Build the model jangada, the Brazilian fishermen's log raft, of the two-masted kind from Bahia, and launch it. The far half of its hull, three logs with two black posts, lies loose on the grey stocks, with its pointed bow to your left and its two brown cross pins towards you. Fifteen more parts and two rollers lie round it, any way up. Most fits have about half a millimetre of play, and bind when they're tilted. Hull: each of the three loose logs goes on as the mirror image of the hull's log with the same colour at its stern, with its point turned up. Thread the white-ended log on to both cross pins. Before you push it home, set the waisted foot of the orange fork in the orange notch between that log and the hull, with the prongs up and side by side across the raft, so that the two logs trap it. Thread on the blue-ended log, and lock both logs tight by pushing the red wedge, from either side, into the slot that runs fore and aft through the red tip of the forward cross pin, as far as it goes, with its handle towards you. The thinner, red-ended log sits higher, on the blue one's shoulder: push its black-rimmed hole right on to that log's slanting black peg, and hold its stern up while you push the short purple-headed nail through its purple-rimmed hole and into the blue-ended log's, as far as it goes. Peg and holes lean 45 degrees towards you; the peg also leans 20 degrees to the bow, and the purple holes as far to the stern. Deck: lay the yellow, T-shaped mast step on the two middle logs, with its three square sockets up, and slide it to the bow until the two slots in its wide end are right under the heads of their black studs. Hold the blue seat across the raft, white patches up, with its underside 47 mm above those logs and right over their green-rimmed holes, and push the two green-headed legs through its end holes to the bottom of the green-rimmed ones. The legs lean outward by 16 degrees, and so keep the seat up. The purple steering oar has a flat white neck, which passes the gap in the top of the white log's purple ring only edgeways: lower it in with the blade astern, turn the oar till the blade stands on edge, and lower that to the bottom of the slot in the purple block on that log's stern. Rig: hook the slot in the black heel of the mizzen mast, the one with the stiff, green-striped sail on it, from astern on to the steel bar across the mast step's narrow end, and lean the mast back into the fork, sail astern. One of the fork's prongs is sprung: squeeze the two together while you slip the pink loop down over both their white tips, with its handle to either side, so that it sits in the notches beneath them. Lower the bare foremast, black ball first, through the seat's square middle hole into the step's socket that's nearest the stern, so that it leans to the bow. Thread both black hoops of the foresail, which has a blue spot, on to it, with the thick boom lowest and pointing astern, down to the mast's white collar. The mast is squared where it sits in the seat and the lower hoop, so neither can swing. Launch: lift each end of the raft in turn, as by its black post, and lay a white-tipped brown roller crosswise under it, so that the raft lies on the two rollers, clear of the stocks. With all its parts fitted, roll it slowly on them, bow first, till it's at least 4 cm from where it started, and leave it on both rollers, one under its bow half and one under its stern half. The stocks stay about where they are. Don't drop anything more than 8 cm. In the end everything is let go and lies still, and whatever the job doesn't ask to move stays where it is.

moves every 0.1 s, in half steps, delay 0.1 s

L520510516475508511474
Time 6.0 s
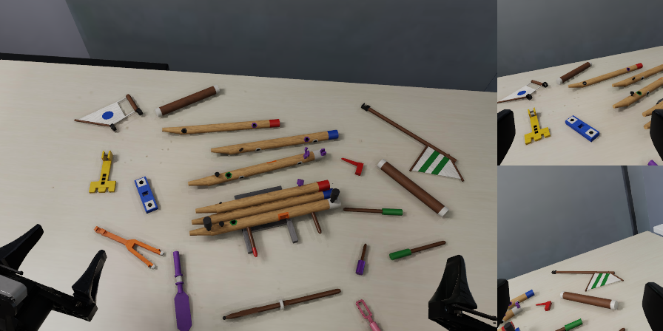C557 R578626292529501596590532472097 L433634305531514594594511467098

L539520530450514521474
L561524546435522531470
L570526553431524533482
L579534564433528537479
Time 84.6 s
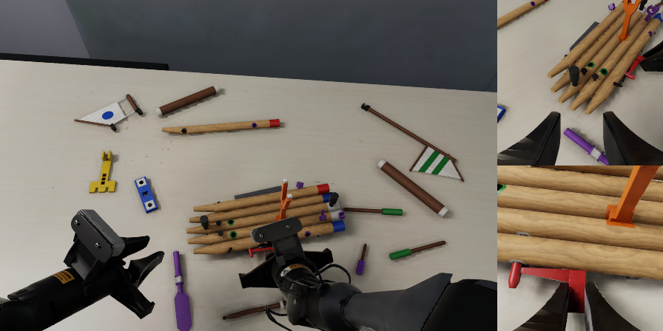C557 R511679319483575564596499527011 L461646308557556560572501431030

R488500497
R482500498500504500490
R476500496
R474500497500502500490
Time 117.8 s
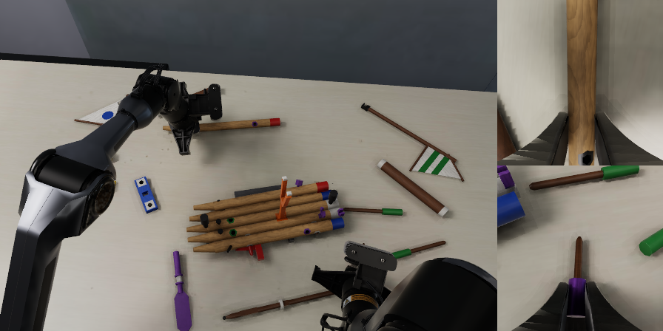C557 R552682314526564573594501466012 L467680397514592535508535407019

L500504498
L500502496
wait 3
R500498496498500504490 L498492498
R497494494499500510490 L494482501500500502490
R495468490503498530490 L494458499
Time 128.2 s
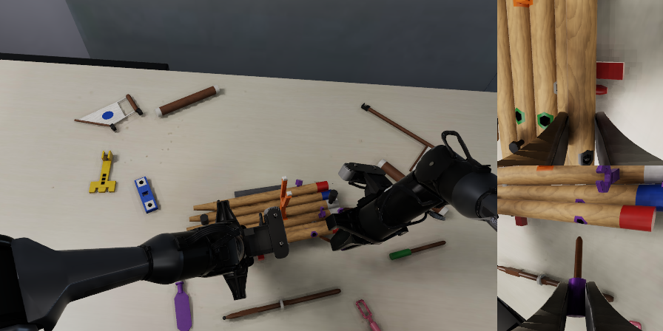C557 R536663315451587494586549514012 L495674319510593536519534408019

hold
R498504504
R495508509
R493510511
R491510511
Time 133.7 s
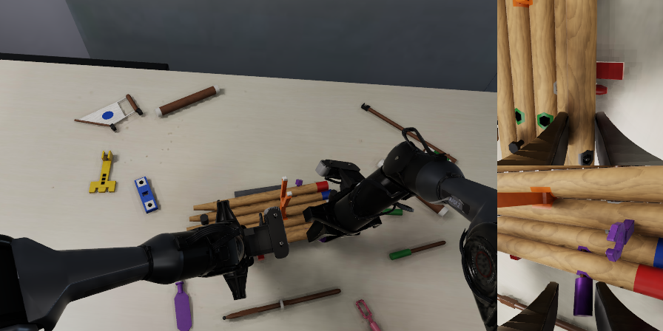C557 R529671323451587492585550514026 L495674319510593536519534408020

R504504502 L500500500500500500512
hold
hold
hold
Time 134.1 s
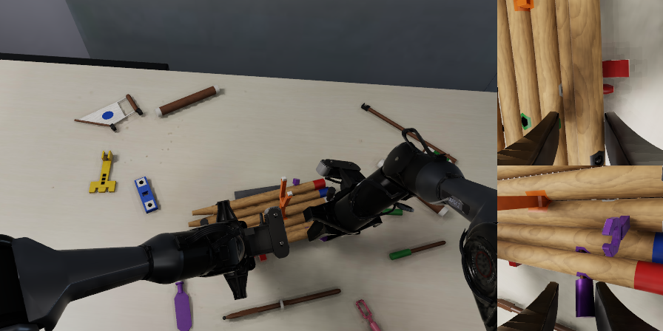C557 R530672323451587494586549515026 L495674319511592536519534408032

hold
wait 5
R506490497 L499490492498500500500
R514482497 L501480488498498498500
R526460499500500496500 L499448468
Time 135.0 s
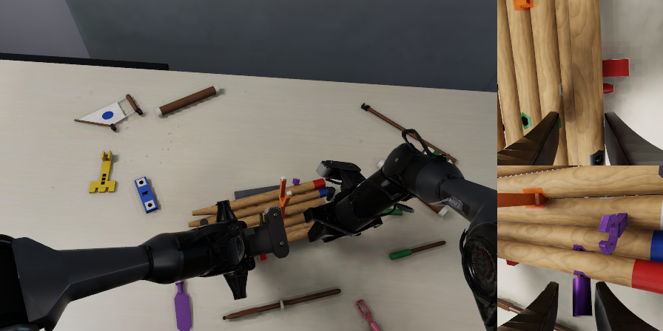C557 R530672323452588494586548515026 L495674319510593536519534408033

R532438501501500494500 L499416454498500496500
R527418493517498474500 L466418481494484482500
R521410486536496456500 L429438517493468471500
R510414479551498445500 L399472556494452462500
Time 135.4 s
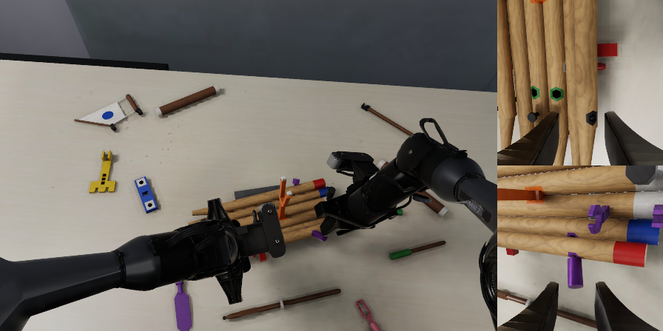C557 R535663323460592499590540519026 L491663316512593535526532409033

R508426477560498442500 L389494575498444458500
R506436479569498451500 L392502585506442457505
R504440481576496460500 L393500591512440457505
R500448482578492478500 L393502593516440460500
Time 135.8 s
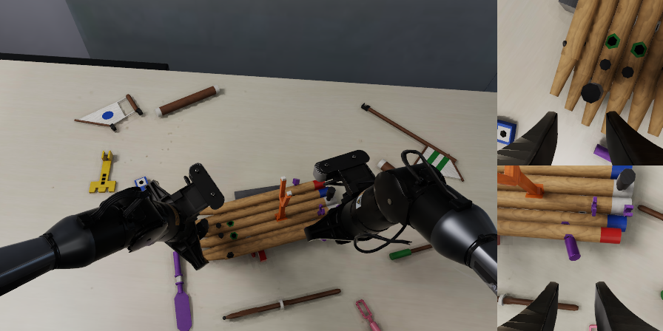C557 R537651318492594534595497531026 L468662330518590540564520426037

R494450482578488492500 L391504595518438464500
R492458479569484507500 L389500598523440468500
R488462477562482516500 L387496598527440471500
R489472471551482527500 L385498598527442473500
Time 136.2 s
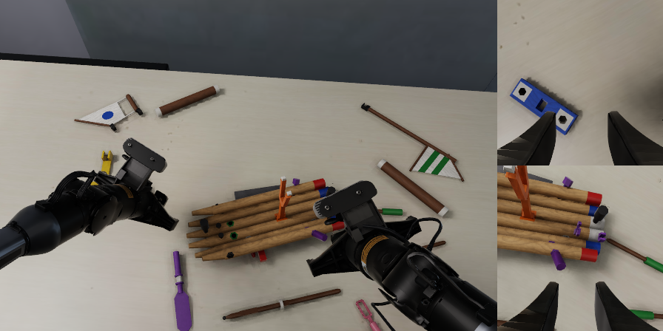C557 R537645314490573568592481534026 L448663345516581556588513455037

R488480465544480536500 L383500596528442475500
R487512453522480540500 L381502596530444477500
R490542445502480544500 L377502595532446479500
R492534461497486530500 L395516593528456481500
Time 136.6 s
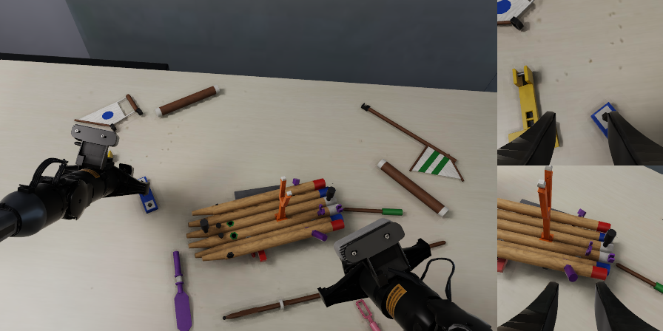C557 R537645309473558577591490540026 L431665358506573568598507484037

R492512479498494518500 L415526591527466485500
R494494497503498508500 L452514565521482492500
R498492500 L480498540516492496500
R498494500 L496486521510498499500
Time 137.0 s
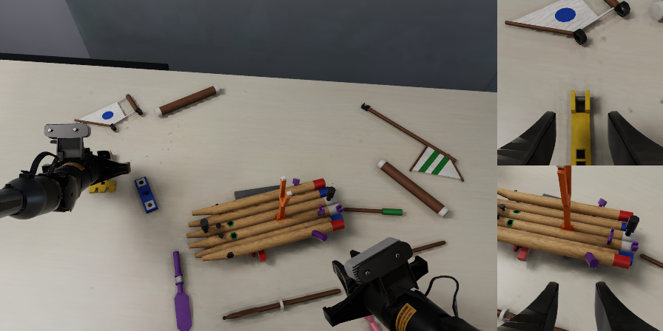C557 R535649305464556574589499545026 L418671369498566575600500502037

R500494502 L500484516508500499500
R500496502 L499486512508498499500
L499488512508498499500
L499490510
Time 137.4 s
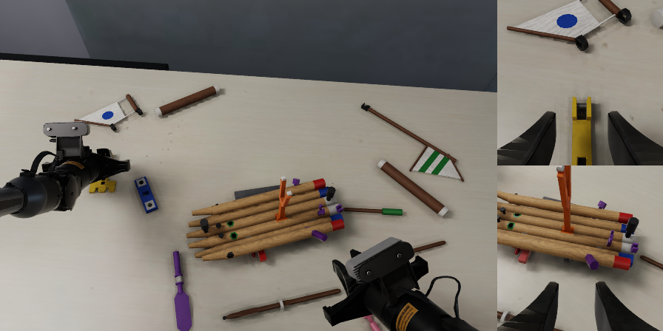C557 R535648305463555575590500544026 L418670370498564577600499504037

L501494506
L500496504
hold
hold
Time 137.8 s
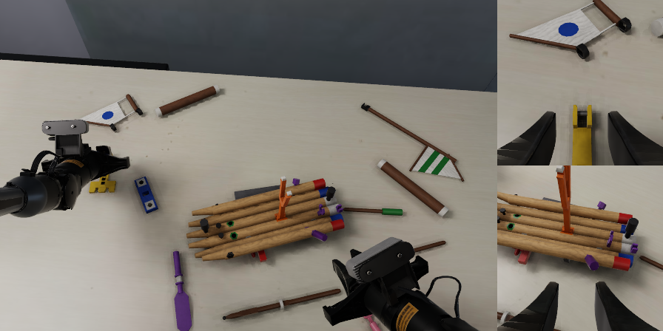C557 R535648305463555575590500544026 L418669371497563578600499504037

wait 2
L503518508498502500500
L506534516498504502500
L506540521
L506538521
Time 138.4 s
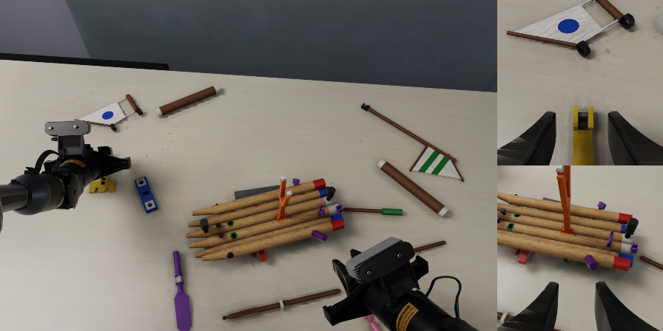C557 R535648305463555575590500544026 L417673373497564577600500504037

L506528519
L506522518
L506518516
L505516512
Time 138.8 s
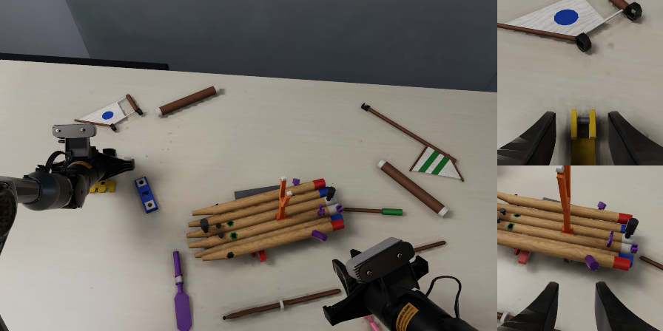C557 R535648305463555575590500544026 L417678376497564577600500503037

L507514509
L507512509
L507510509
L505506506
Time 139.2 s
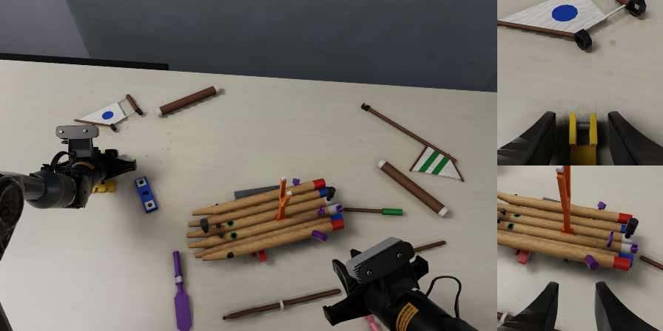C557 R535648305463555575590500544026 L417680377497564577600500503037

L502502504502502500500
hold
hold
hold
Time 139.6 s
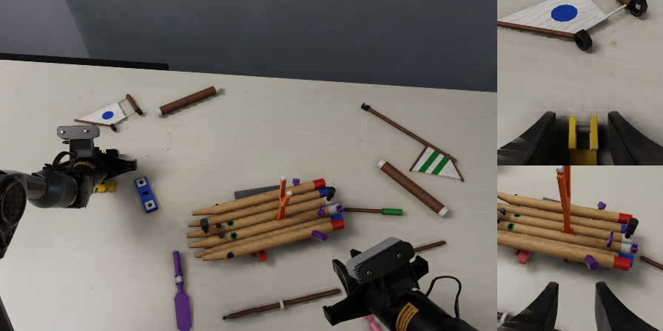C557 R535648305463555575590500544026 L417681378497563578600500503037

hold
hold
hold
L500500498500500500462
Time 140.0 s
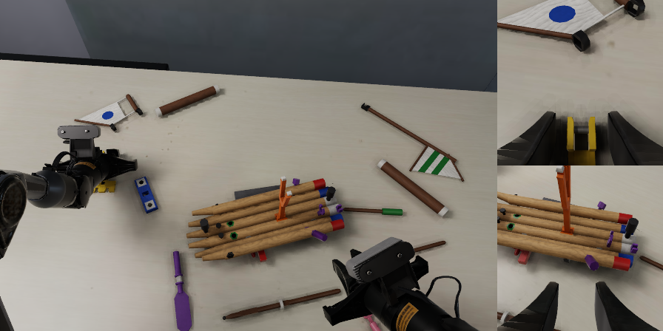C557 R535648305463555575590500544026 L418681378498563578600500502037

L498500498500500500462
L498500498500498500477
L498500498500498500483
L498500498500500500483
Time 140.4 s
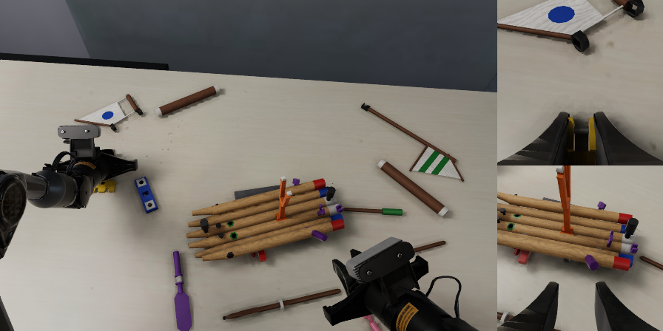C557 R535648305463555575590500544026 L418681378498563578600500502018

L500500498500500500483
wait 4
L502492498
L504484496498502502490
L503460492
L505442487
L525424473504510502490
L546414461508518501490
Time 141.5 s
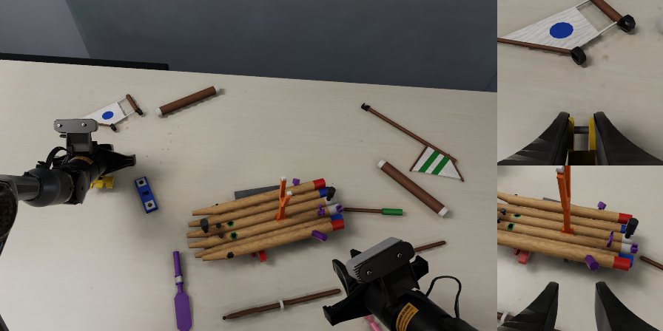C557 R535648305463555575590500544026 L418673377498562579600501501018

L584408451514532501490
L611408449518542498490
L629420443518550498490
L637430440516554498490
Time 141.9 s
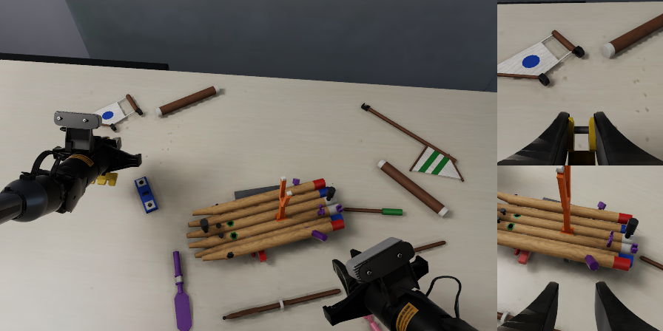C557 R535648305463555575590500544026 L431658370512554583599501485018

L640442438512556499490
L644452437510558499490
L644464437506558499490
L648474435504560500490
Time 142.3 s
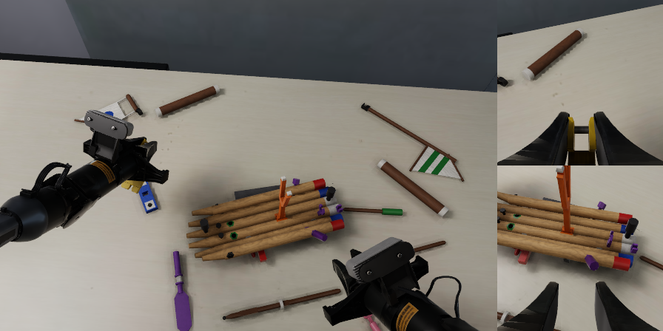C557 R535648305463555575590500544026 L456648360541548577587503452018

L650484433500562502490
L652484434500564504490
L650494435499564506490
L650512435495562511490
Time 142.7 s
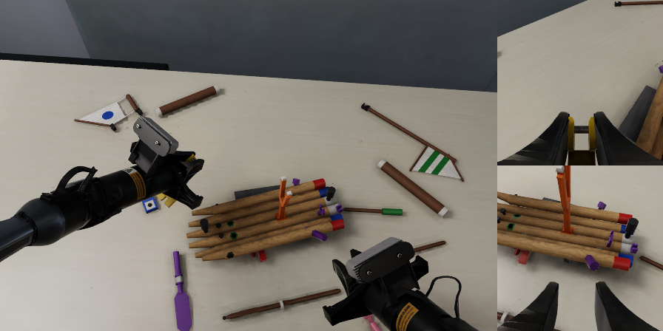C557 R535648305463555575590500544026 L481647349565549558565504424018

L644534435491560515490
L638548436490558517490
L617572448488548517490
L596592456488538517490
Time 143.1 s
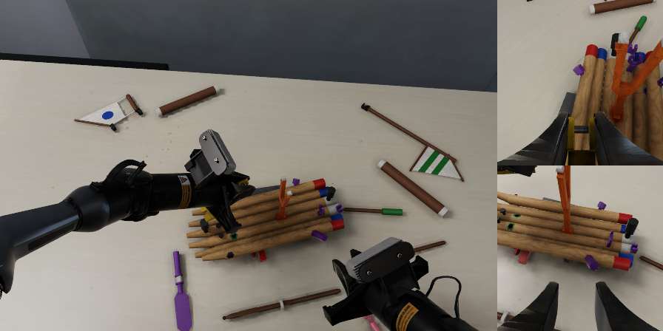C557 R535648305463555575590500544026 L501653339575557534539503408018

L558596476493522513490
L529590491497510506490
L512552503
L509522505
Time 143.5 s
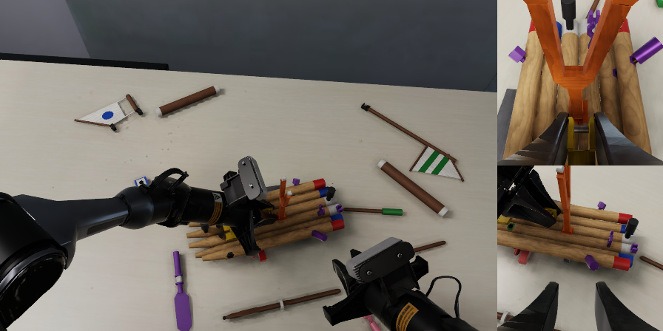C557 R535648305463555575590500544026 L510670334575563520526500403018

L506506501
L504502500
L504502500
L504504498
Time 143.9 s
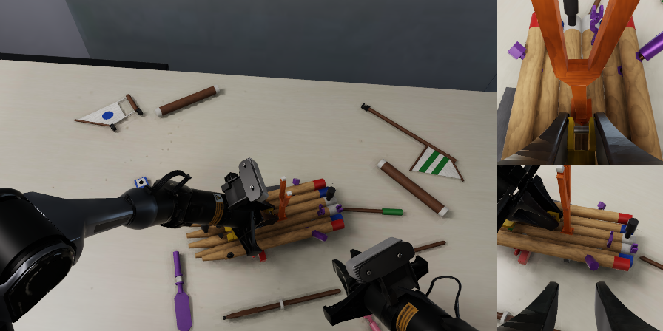C557 R535648305463555575590500544026 L510670335575563521526500404018

hold
hold
hold
hold
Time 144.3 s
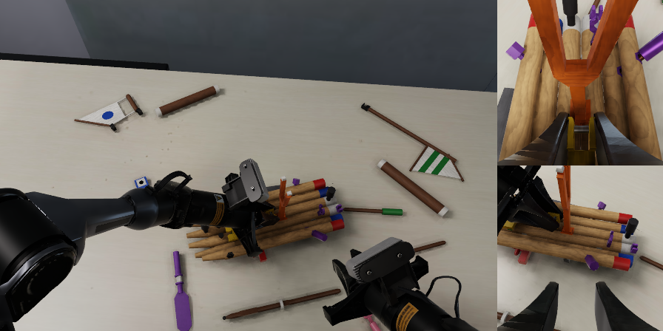C557 R535648305463555575590500544026 L511670335575563521527500404018

hold
L496506502
L494512503500500502490
L494516501
L494518499498500504490
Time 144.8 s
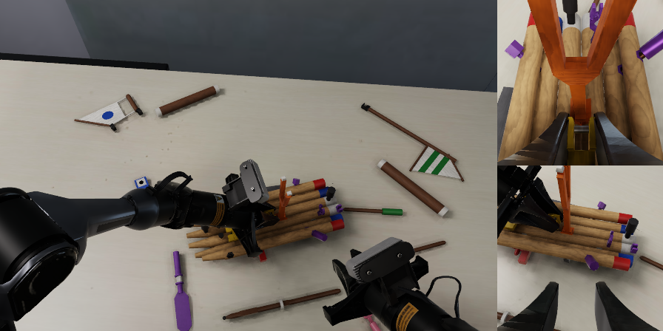C557 R535648305463555575590500544026 L511672335575563521526500403018

L494512499
L496508498
L496504498
L496504498
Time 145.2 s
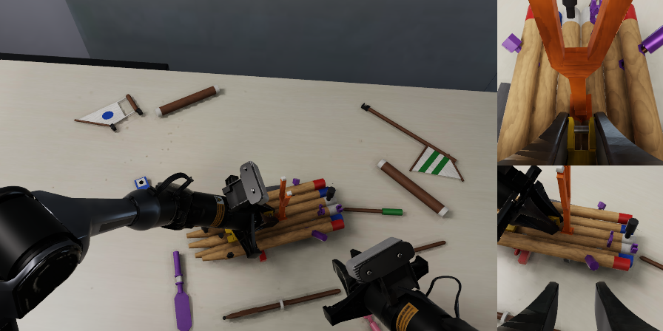C557 R535648305463555575590500544026 L511673335574564520526500403018

L496504498
L496504498
L496504498
L496504498
L496502500
L496502500
L498502500
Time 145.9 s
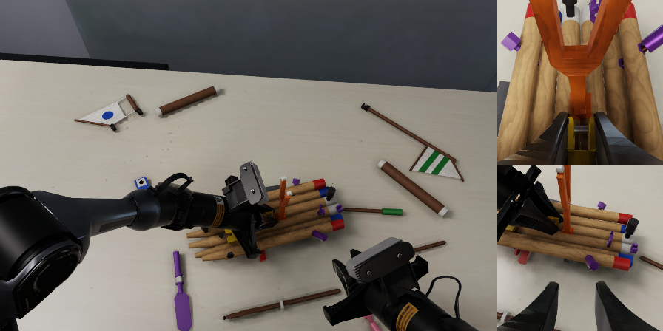C557 R535648305463555575590500544026 L510673335574564520526500404018

L498502500
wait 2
L496500498
L494500499
L494494499502500500490
L492488499502500498490
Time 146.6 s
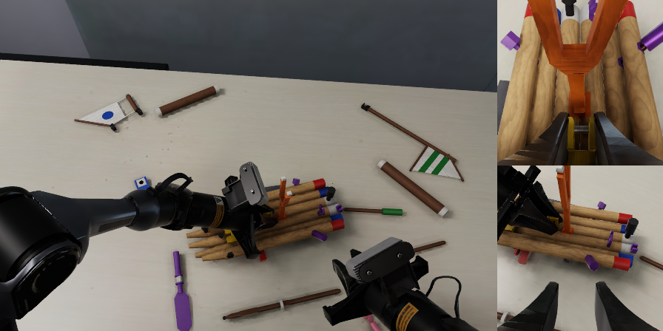C557 R535648305463555575590500544026 L510673334574564520526500403018

L492486501
L492486501
L492488501
L490488501
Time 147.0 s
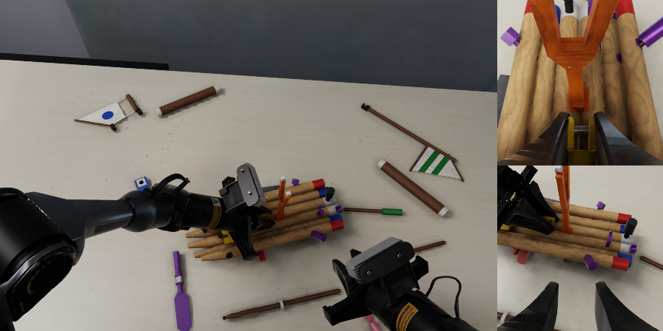C557 R535648305463555575590500544026 L509673334574565520526500403018

L490488501
L488488501
L488488501
L492494501
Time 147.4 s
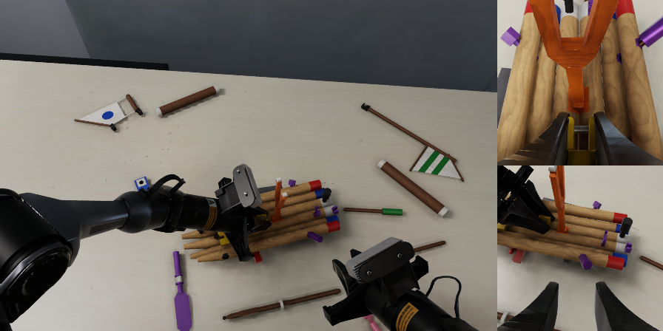C557 R535648305463555575590500544026 L507673333573565520526500403018

L496500502
L498502502500500498490
hold
hold
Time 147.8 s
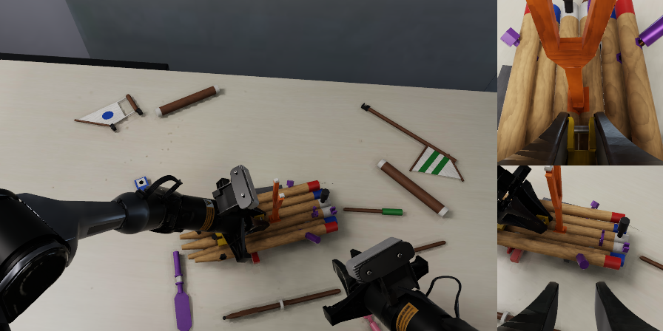C557 R535648305463555575590500544026 L506673333574564520525501403018

hold
hold
hold
hold
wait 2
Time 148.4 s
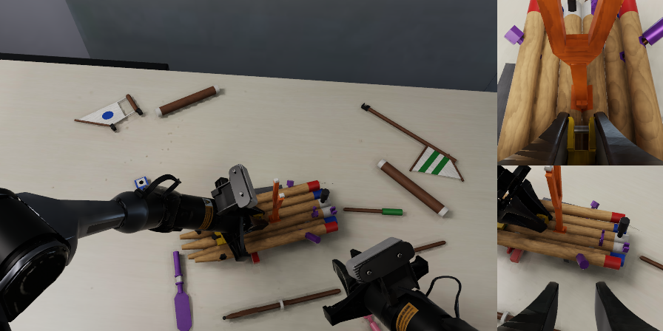C557 R535648305463555575590500544026 L505673333574564520526501403018

hold
L502500498500500498515
L502500498500500498515
L502500498500500498512
L502496500
L502496502
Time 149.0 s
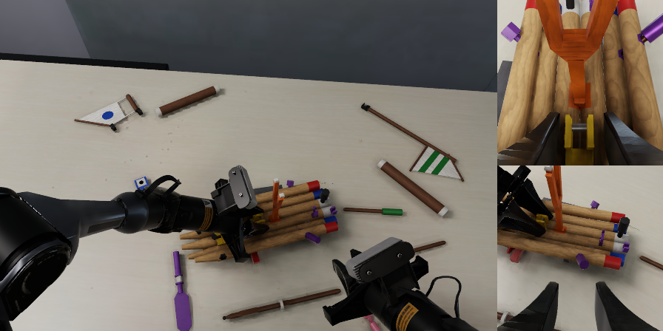C557 R535648305463555575590500544026 L505673333574564520526500403031

L502496502
hold
hold
hold
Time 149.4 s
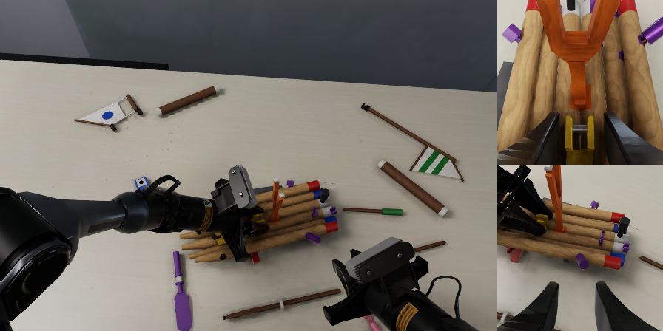C557 R535648305463555575590500544026 L506673333574564520526500403031

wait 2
L500498500500500500468
L500498500500500500468
L500498500500500500483
L500498500500500500483
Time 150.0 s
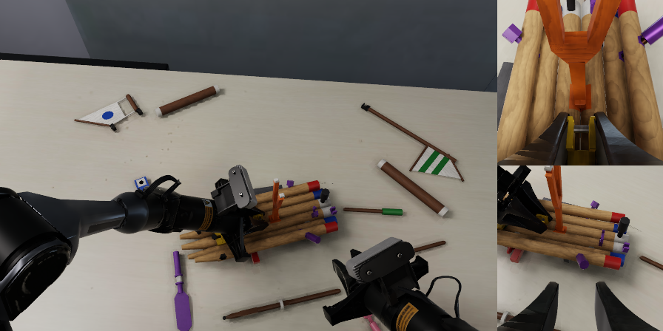C557 R535648305463555575590500544026 L506673333574564520526500403018

L500500500500500500483
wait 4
L500502500
L500504500504500498490
L496498500
L494492501504500498490
L494490499
L490492499
